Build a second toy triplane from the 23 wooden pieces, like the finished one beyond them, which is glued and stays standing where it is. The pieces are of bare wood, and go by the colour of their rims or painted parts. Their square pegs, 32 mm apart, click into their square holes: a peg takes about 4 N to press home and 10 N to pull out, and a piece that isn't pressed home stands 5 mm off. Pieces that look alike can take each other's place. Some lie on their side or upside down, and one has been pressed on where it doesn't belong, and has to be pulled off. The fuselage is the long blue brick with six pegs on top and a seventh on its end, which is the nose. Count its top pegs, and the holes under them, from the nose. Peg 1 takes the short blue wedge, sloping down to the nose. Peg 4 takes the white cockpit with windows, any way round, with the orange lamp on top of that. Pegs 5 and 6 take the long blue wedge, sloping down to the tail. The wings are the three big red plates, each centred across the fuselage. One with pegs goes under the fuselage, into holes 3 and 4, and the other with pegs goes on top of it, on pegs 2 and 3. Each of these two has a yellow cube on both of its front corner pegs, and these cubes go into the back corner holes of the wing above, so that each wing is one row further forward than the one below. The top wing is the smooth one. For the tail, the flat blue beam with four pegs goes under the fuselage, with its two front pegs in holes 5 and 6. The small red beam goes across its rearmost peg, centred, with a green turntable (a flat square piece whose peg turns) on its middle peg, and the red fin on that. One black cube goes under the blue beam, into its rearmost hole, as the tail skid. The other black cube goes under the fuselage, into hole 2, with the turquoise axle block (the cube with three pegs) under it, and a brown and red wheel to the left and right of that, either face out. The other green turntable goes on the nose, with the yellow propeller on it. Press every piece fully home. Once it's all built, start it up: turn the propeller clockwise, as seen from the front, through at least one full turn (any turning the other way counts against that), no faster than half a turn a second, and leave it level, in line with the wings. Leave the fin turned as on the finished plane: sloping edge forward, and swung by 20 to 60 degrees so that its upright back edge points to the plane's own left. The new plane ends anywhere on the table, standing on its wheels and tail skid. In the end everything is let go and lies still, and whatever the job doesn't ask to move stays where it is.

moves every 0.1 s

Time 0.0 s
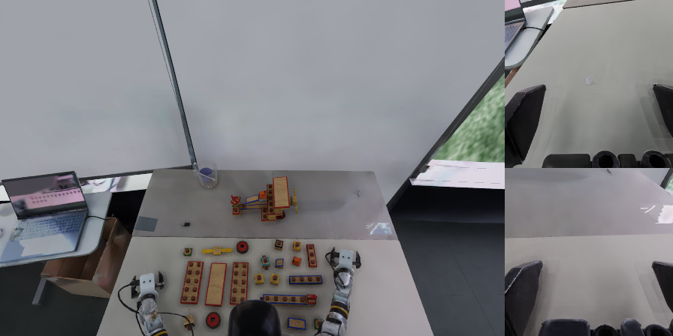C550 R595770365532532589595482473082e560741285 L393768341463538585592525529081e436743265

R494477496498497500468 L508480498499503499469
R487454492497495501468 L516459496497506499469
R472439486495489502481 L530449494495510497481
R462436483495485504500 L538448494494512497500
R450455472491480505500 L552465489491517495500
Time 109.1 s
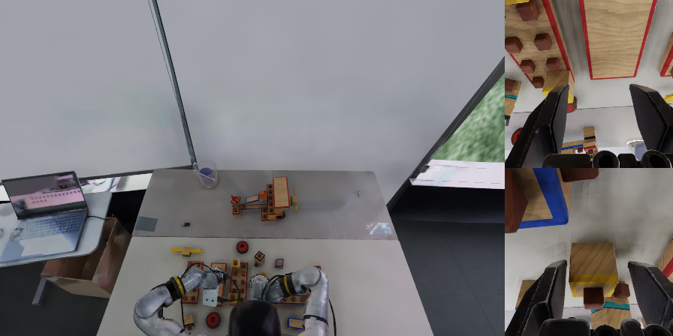C550 R506770337507587549401499515045e544709315 L466755334506592539401501514045e427700294

R503498503
R502498503
R501481499
R500465495
R507452482494499502500
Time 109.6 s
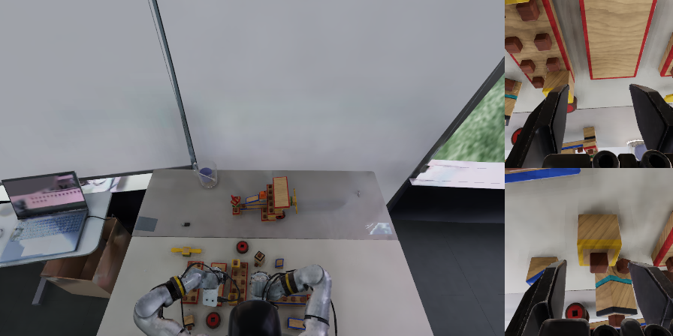C550 R508761337509586551401500517045e547704314 L466755334506592539401501514045e428700295

R515448472487498503500
R527466455477495504500 L524489499498500501505
R531486442471492505500e545475465 L547478498496500501505
R536502435468491506500e544484459 L566479496493499500500
R536507432467490506500 L563485496491496501500
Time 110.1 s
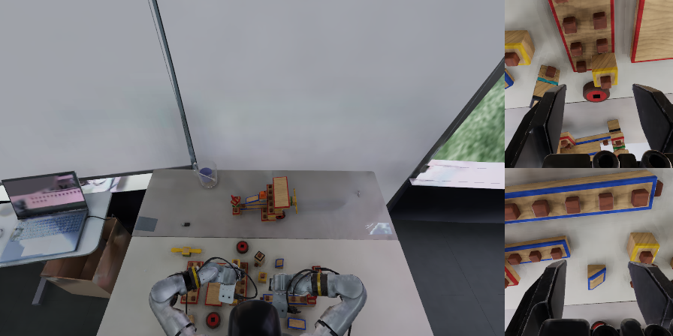C550 R524749320504598522401501514045e565691302 L484748335507593536402500518049e438700304

R538514432466491506500 L564497497491496501500
R539517433466492506500 L564506497491496501500
R523513455476493504500 L544531501494495502500
R509507476487496502500 L526551504496495501500
R499503490495498501500 L507540507500496501500
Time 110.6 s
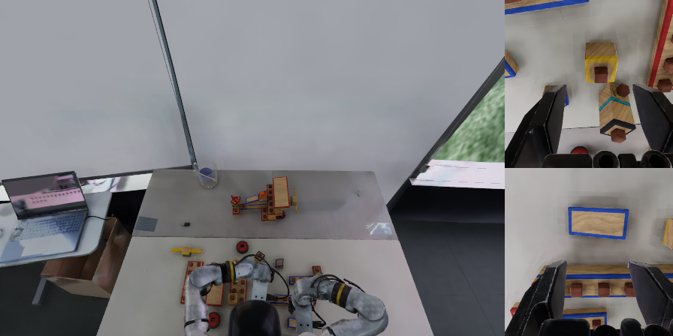C550 R537753303500600490400501505045e575691290 L507759333506597525401502516049e460705314

R500502493496500501500 L501518506502498501500
R500502494497501501500 L498503504
R499502495497501501500 L499501501
R499502496 Le501496500
R499501498
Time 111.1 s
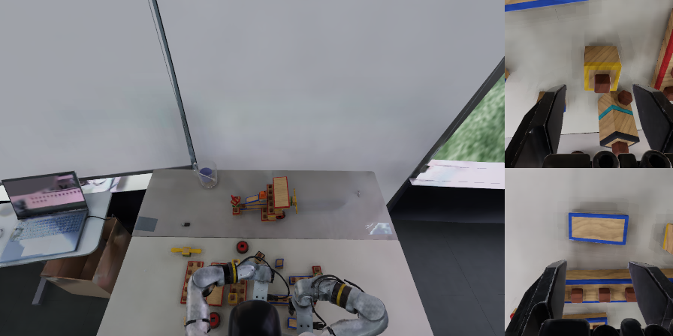C550 R537754302500599488400500505045e575691290 L507761335504596527401500515049e461707314

hold
hold
hold
hold
hold
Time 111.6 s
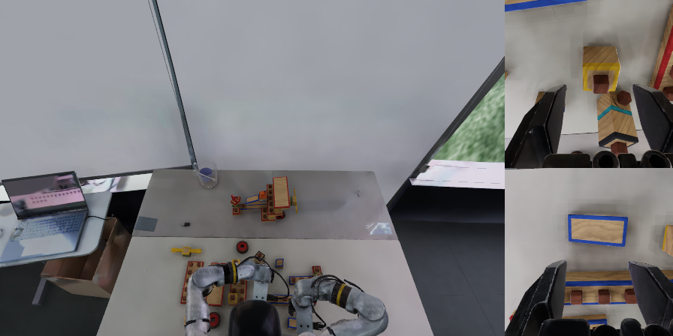C550 R537754302500599487400500505045e575692290 L507761335504596527401500515049e461707314

hold
L501508503
L501515505
L500517506501501501500
L498516506
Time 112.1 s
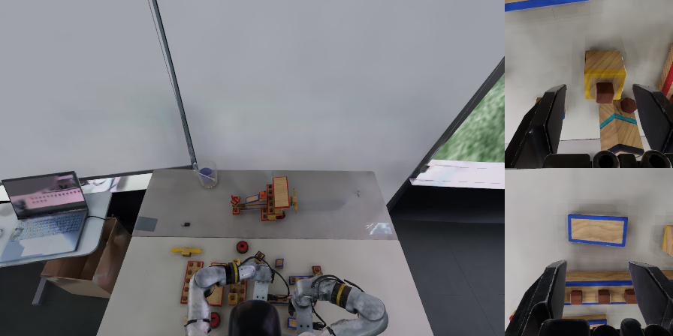C550 R537754302500599487400500505045e575692290 L507765336505596526401501515049e462708314

L499514505
L499512504
L499511503
L499510502
L500510502
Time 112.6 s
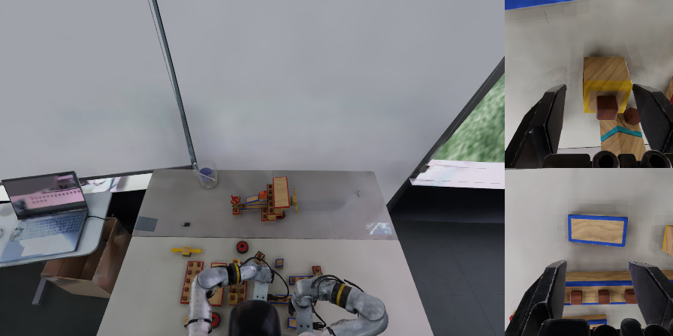C550 R537754302500599487400500505045e575692290 L507769337505596527401501515049e464710314

L499510502
L499508501
L499505501
L499503500500501501460
L499503500500501501460
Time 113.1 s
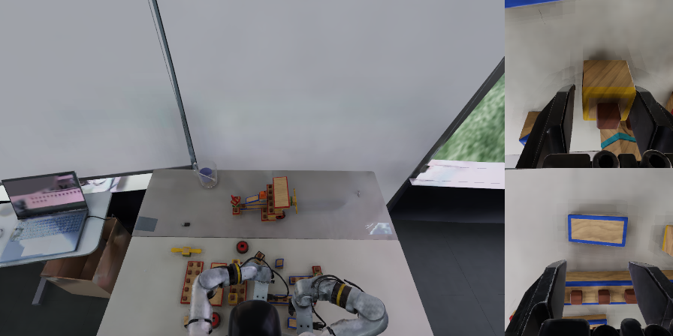C550 R537754302500599487400500505045e575692290 L508771338504596527401500515034e464711314

L499502499500501501464
L499502500500500501469
L499502500500500501469
L499502500500500501469
L499502499
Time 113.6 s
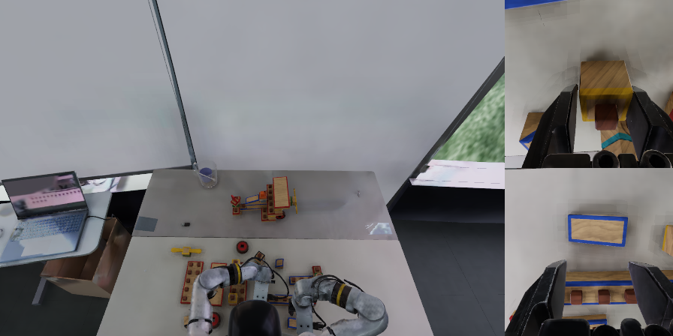C550 R537754302500599487400500505045e575692290 L507771338504596527401500516031e463710314

L499502500
L499502500
L499502500
L499502500
L499502500
L499502500
L499502499
L499502500
L499502499
L499502500
hold
L499502499
L492487501
L484473503
L468461505499499500490
L459457506
L448456508499498499490
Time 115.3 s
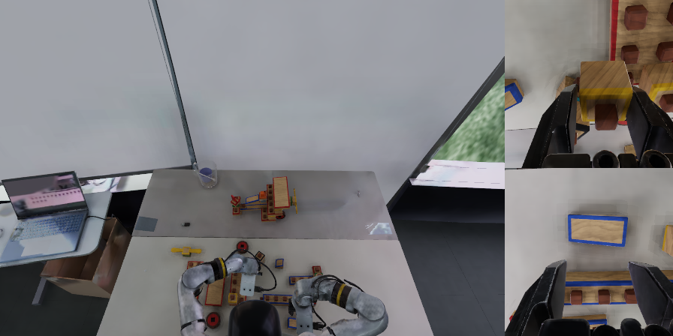C550 R537754302500599487400500505045e575692290 L492759341501596528401498511031e452703312

L452456505
L449462506498500499490
L445468508
L441485510498499499490
L438499512499499499490
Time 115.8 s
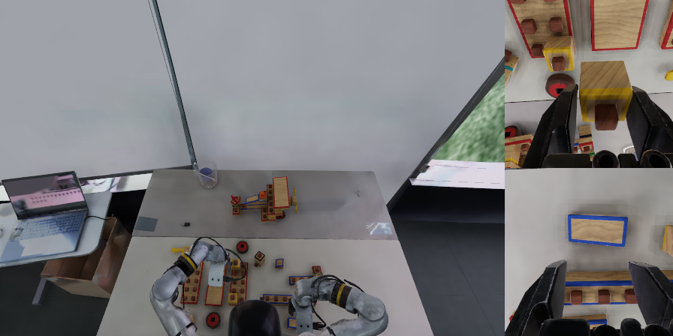C550 R537754302500599487400500505045e575692290 L466746345501597526400499508031e438695304

L436515514500498500490e482514489
L435523515
L436527516501498501490
L434526517502497502490
L450527512502497502490
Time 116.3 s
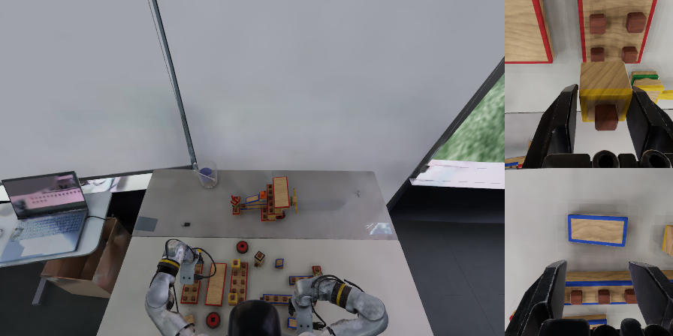C550 R537754302500599487400500505045e575692290 L440758349502597525400500505031e433702301

L470526507501498502490
L487516504
L493506503
L496500501
L498500501
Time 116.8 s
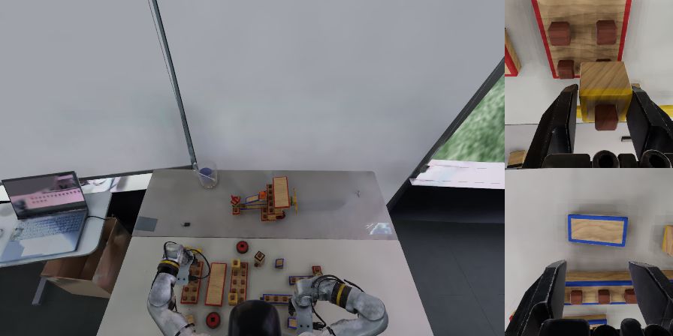C550 R537754302500599487400500505045e575692290 L435764350501597526400500504031e434704302

L498500501
L497500500
L497500500
hold
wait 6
L499501500501501500490
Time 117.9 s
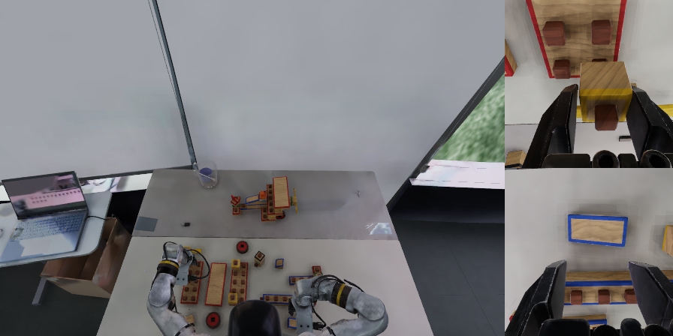C550 R537754302500599487400500505045e575692290 L434764350500596526400499504031e433704301

hold
hold
L501501500
L500502500
L500503500
L500503500
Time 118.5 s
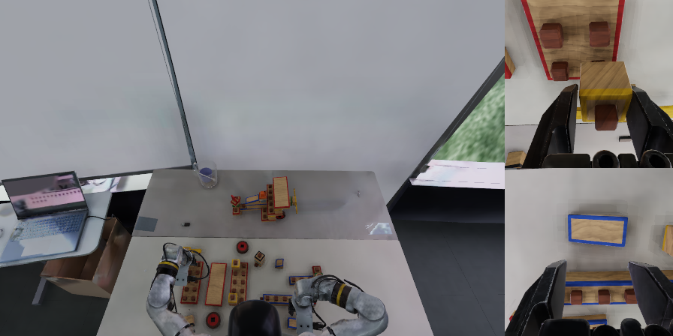C550 R537754302500599487400500505045e575692290 L434764350500596527400499504031e433705301

L500503499
L501502499
L501502499499500500490
L501503498
L500503497
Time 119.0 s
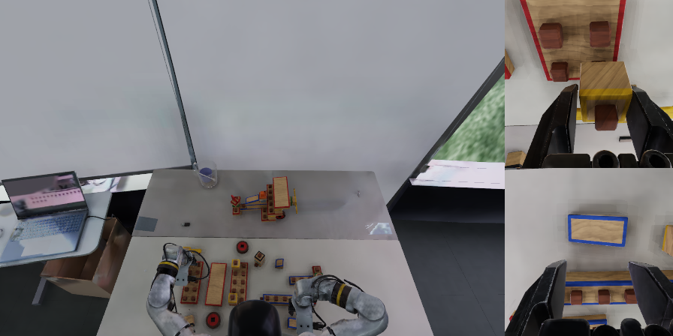C550 R537754302500599487400500505045e575692290 L434765350500596527400499504031e433705301

L500502497
L501503497
L500503497
L500502497
L500502497
L500502498
L500502498
L500502498
L501502499
L500502499
L500502498
L500502499
L500502499
L500502499
L500502499
L500500499
L500499500
L500498500
L499497500
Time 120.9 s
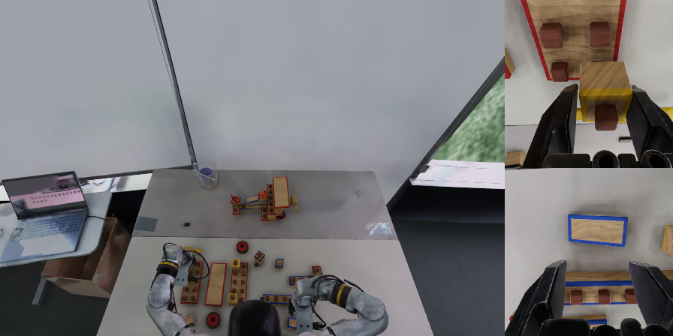C550 R537754302500599487400500505045e575692290 L434765350501596527400499504031e433705301

L501497500
L502498500500501499490
L501498500
L501498501
L500499501
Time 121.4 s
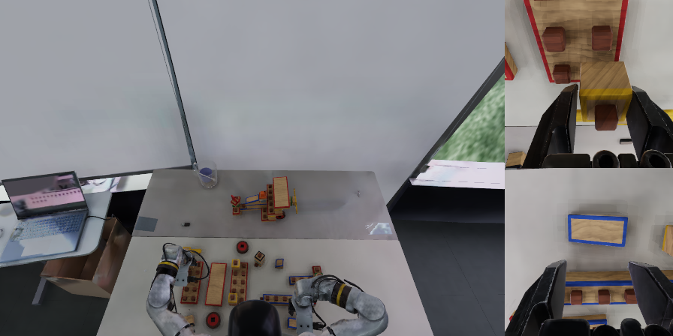C550 R537754302500599487400500505045e575692290 L434765350502597526400500504031e433705301

hold
L501500502
L500501502
L500501501
L500502500
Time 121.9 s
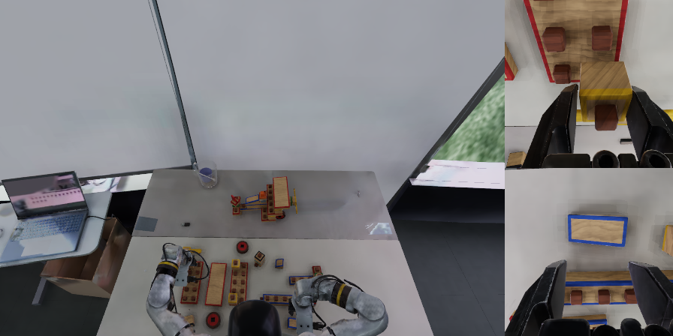C550 R537754302500599487400500505045e575692290 L434765350502597526400501504031e433705301

L500503499499500501490
L500503499
L500503499
L500503498
L499500500
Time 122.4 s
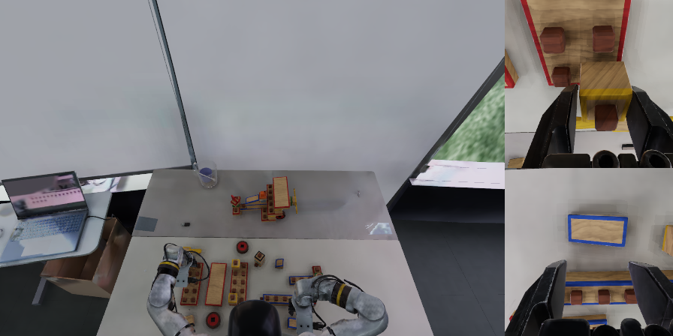C550 R537754302500599487400500505045e575692290 L435766349501597524400500505031e433705301

L499498502
L499498502
L500498502
L500498501
L500498501
L500498502
L501499502
L501499501
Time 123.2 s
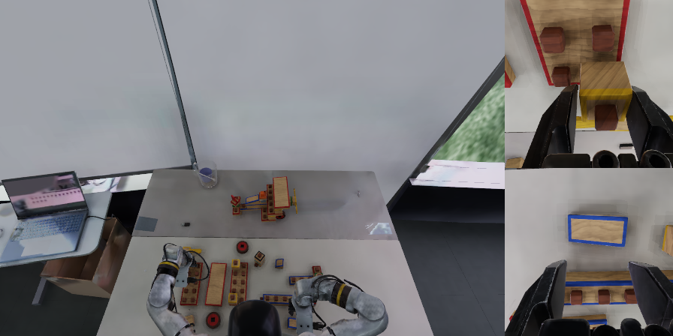C550 R537754302500599487400500505045e575692290 L434766349501597524400500504031e433705301

L501499501
L502499501
hold
L500503499
L500506497499500500490
L500509495
L499511493498499500490
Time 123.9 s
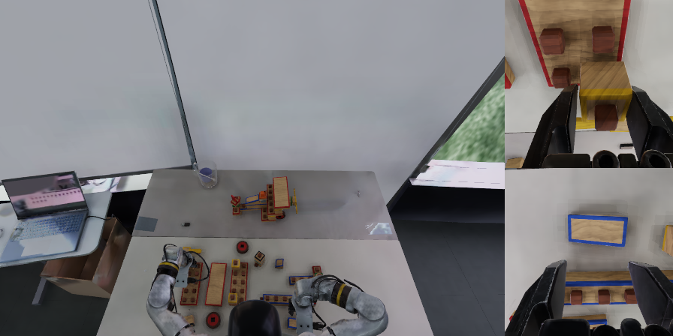C550 R537754302500599487400500505045e575692290 L434766349501597525400500504031e433705301

L499510493
L499508493
L499507493497500500490
L499507493497500501490
L499507493497500501490
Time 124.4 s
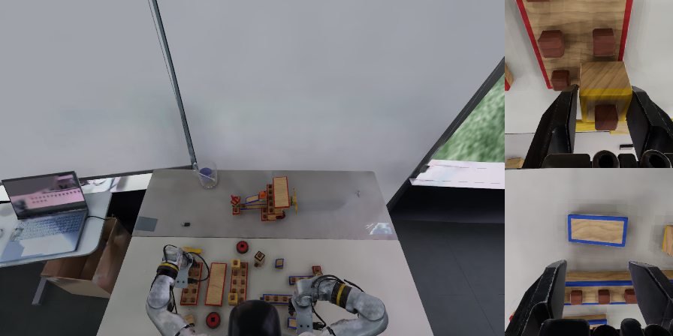C550 R537754302500599487400500505045e575692290 L434767349500597526400499504031e433706300

L500502497499500500490
L500496502501500499490
L500497501
L499498500
L500499500
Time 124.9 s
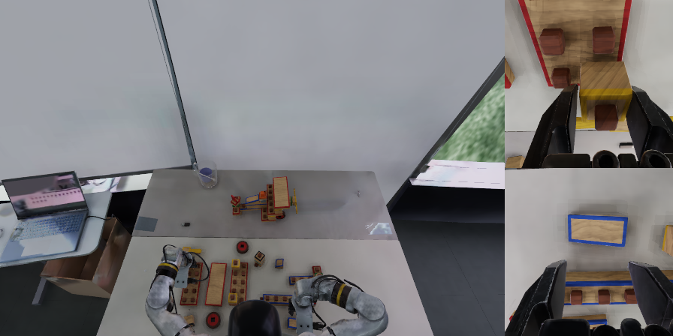C550 R537754302500599487400500505045e575692290 L434766349501596526400500504031e432706300

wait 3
L500503498499500500490
L500506496498500500490
L499509494497500501490
L499511492496501501490
L499510492496501498490
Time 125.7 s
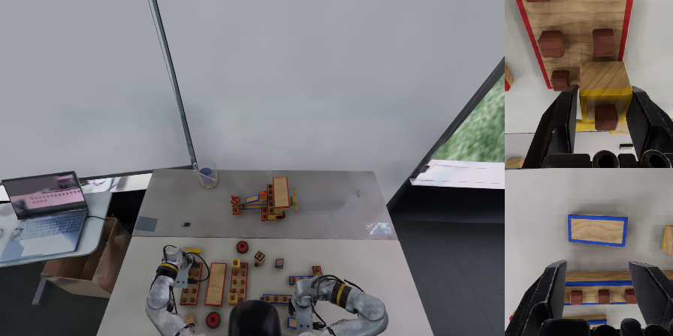C550 R537754302500599487400500505045e575692290 L434767349501596526400500504031e432706300

L499508493496500496490
L499508493498500498490
L499507494501500501490
L500507494501501504490
L500507494499501506490
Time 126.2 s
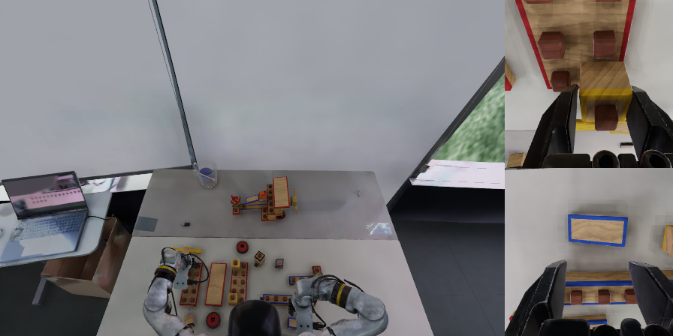C550 R537754302500599487400500505045e575692290 L434767349502596529400501505031e431706299

L499507494496500506490
L499507493494500505490
L498507494492500503490
L498507494491500500490
L498507493493500498490
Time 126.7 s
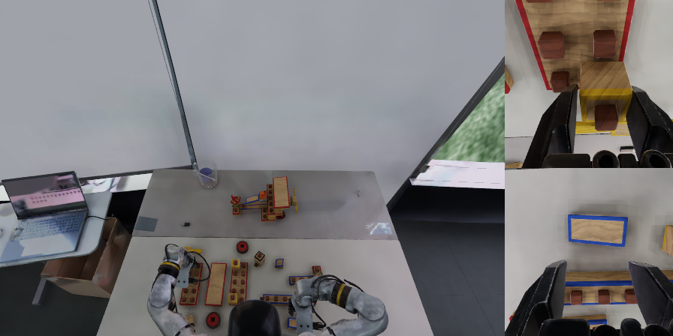C550 R537754302500599487400500505045e575692290 L434767349499597524400498504031e433706301

L499507493495501496490
L499507493498501496490
L498507493500501497490
L499507493500501501490
L500507494498500504490
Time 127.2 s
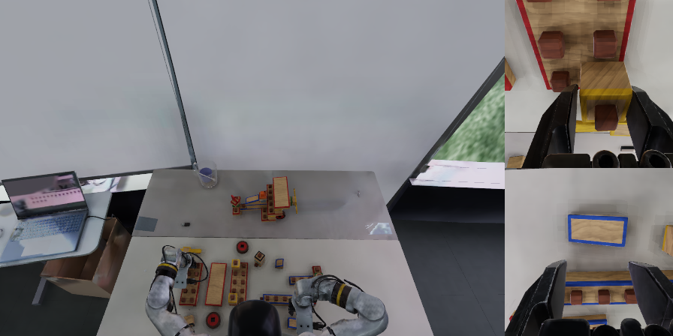C550 R537754302500599487400500505045e575692290 L434767349503597526400502505031e432706300

L500501498499500504490
L500495502501499501490
L500496502
L500496502
L500497503
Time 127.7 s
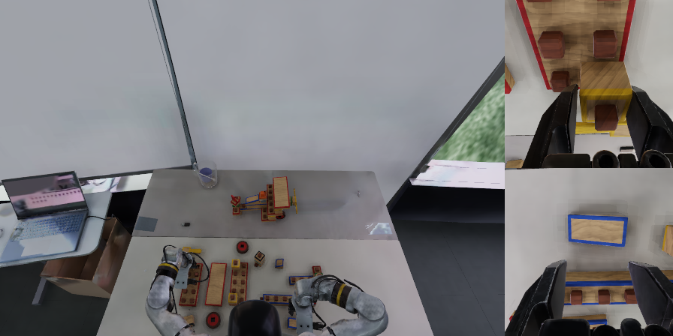C550 R537754302500599487400500505045e575692290 L434767348501597525400500504031e432706300

L500497502
L500497502
L500497502
L500497502
L500498502
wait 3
L500501500
L500502500
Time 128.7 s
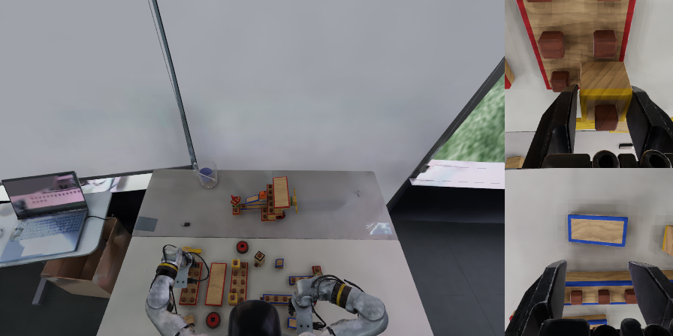C550 R537754302500599487400500505045e575692290 L434766349501597526400500504031e432705300

L500502500500500500514
L500502500500500500507
hold
L500502499
L500502499
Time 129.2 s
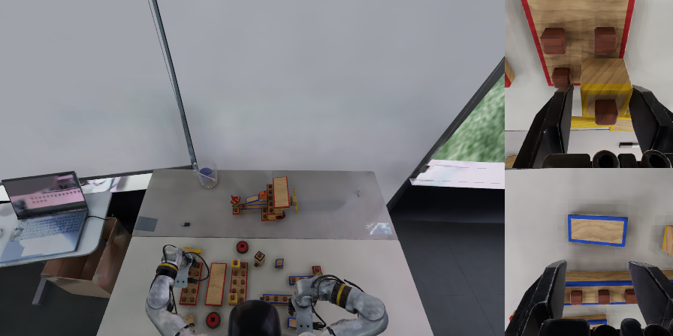C550 R537754302500599487400500505045e574692291 L434766349501596527400500504038e432705300

L500502498
L500502499
R480500501 L500493497
R461500502 L500483495
R446499503500499500500 L502476494
R446498505 L503474495
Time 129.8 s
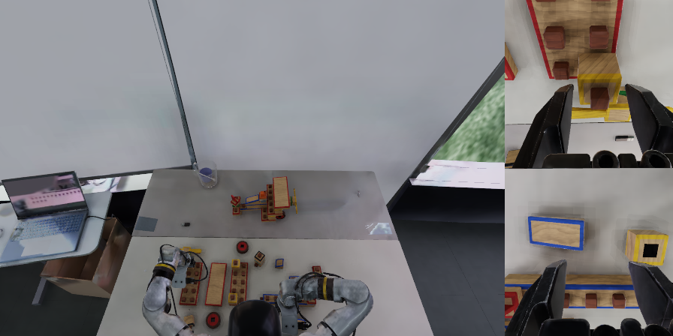C550 R523755301500599486400500502045e567693301 L433761348500596527400499503038e431703299

R456512506 L504466495
R467525507501504501500 L504457495500500500500
R483521507502504501500 L504469496
R494510505 L503487496
R499501506503501500500 L502498498
